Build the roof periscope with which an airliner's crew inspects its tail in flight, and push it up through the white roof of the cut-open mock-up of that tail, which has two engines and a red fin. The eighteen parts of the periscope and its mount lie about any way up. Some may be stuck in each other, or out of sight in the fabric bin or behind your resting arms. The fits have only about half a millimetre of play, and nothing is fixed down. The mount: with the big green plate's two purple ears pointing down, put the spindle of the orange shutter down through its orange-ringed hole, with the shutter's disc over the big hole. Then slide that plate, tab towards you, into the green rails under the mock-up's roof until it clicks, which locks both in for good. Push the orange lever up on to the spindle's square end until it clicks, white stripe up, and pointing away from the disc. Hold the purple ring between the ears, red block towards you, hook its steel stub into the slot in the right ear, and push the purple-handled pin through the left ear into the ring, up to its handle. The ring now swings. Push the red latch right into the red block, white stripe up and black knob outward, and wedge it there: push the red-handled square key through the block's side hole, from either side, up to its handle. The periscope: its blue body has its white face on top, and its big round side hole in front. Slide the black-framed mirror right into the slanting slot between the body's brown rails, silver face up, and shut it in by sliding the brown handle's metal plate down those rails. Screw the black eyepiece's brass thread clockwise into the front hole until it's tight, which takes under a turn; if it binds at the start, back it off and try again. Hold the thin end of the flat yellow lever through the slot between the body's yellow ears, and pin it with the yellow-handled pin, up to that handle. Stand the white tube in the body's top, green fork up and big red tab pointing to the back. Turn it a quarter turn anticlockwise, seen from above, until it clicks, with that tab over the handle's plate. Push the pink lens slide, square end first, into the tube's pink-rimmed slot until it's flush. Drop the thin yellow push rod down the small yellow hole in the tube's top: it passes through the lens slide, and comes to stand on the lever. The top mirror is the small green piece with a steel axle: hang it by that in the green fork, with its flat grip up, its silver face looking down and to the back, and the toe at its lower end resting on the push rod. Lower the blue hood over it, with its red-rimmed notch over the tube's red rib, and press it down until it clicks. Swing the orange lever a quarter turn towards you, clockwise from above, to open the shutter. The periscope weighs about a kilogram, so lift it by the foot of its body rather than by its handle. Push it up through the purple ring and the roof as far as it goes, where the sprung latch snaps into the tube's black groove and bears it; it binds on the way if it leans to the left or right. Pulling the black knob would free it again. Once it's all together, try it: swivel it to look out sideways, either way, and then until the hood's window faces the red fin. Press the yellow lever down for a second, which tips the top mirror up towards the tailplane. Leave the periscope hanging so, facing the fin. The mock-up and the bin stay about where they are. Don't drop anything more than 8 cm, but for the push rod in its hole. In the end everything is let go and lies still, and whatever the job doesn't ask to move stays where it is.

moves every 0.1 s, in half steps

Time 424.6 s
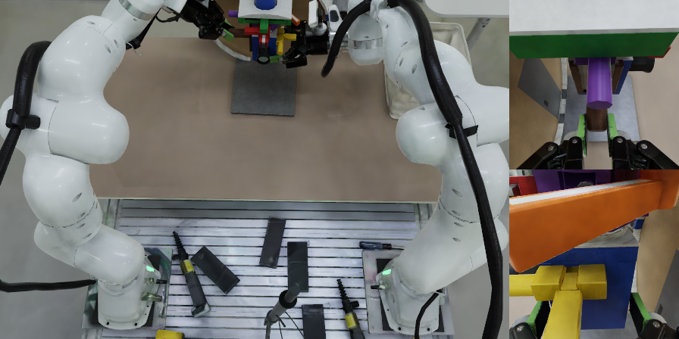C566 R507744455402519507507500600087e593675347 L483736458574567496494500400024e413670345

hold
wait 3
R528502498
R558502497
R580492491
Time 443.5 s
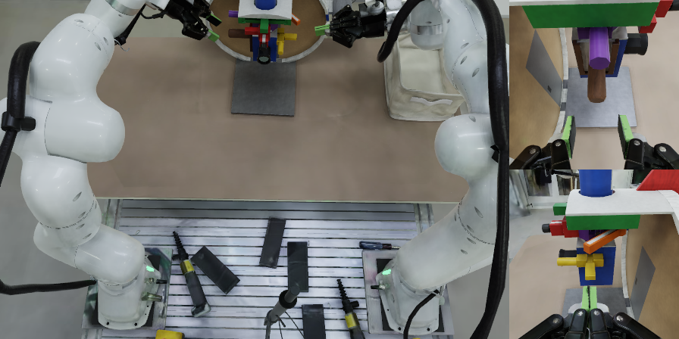C566 R539725450404526507507500600000e605667333 L473734459574567495494500400051e411669345

L487496501
L484496501
L484496498
L486496500
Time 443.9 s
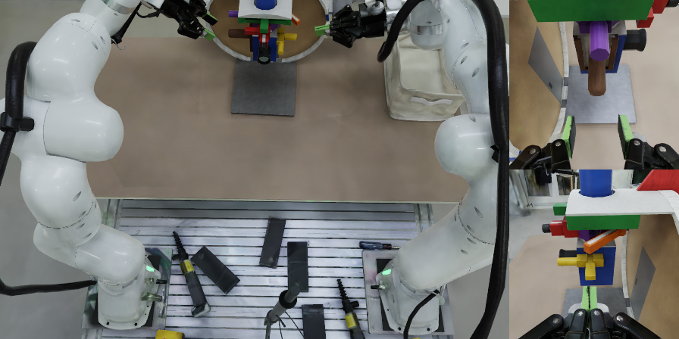C566 R539724450404526507507500600000e605667333 L470733459574567495494500400051e411669345

L486494500
L490498500
L496498499
hold
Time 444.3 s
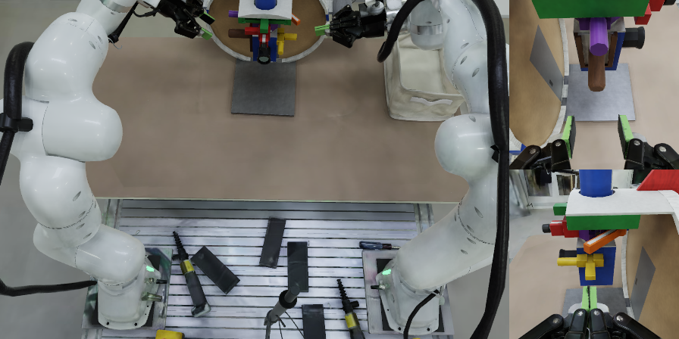C566 R539724450404526507507500600000e605667333 L469732459574567495494500400051e410669345

hold
hold
R500500500500500500540
R500500500500500500540
R500500500500500500540
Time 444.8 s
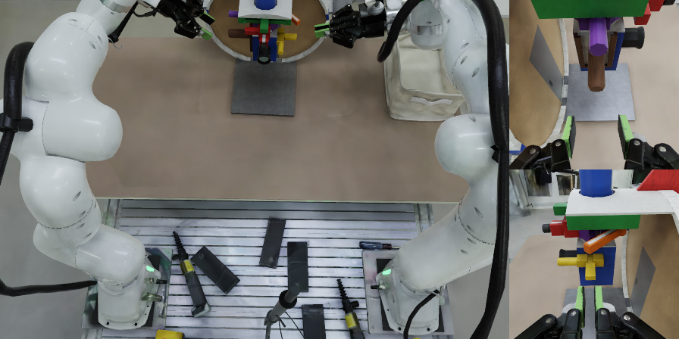C566 R539725450404526507507500600016e605667333 L469732459574567495494500400051e410669345

R500500500500500500540
R500500500500500500534
R500500500500500500525
R500500500500500500516
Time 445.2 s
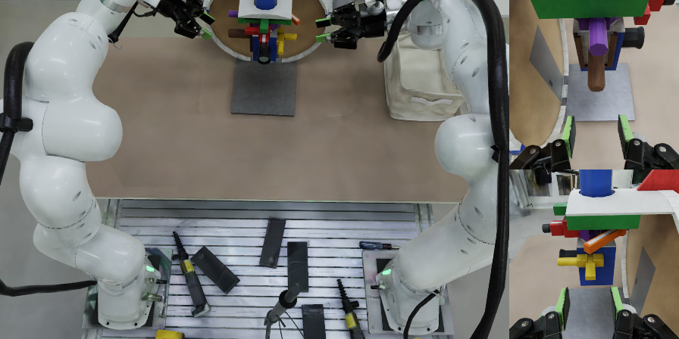C566 R539724450404526507507500600051e605667333 L469732459574567495494500400051e410669345

R500500500500500500507
hold
hold
hold
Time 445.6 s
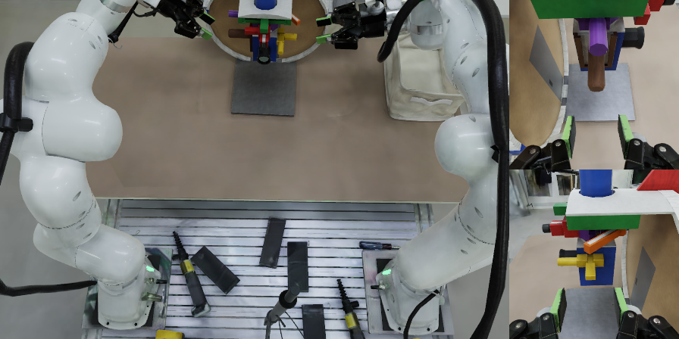C566 R539725450404526507507500600055e605667333 L469732459574567495494500400051e410669345

hold
hold
hold
hold
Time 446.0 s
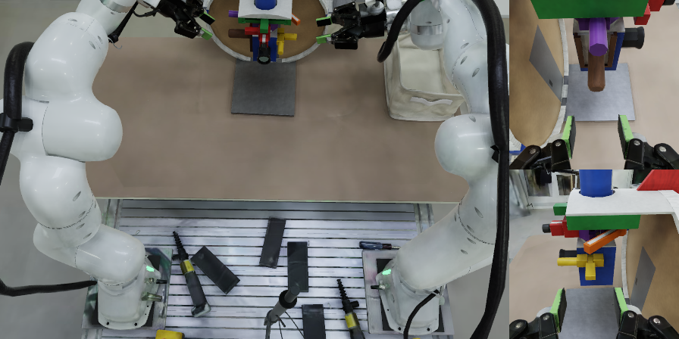C566 R539725450404526507507500600055e605667333 L469732459574567495494500400051e410669345

hold
hold
hold
hold
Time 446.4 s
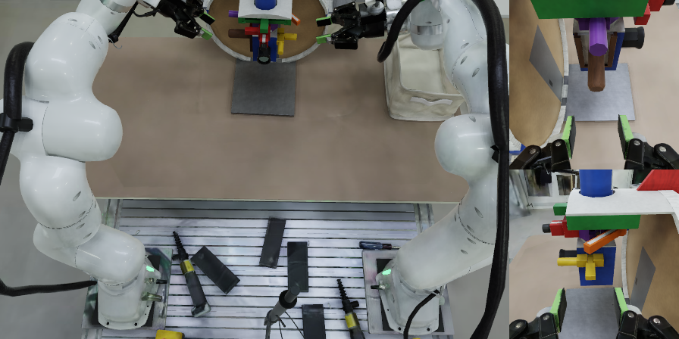C566 R539725450404526507507500600055e605667333 L469732459574567495494500400051e410669345

done
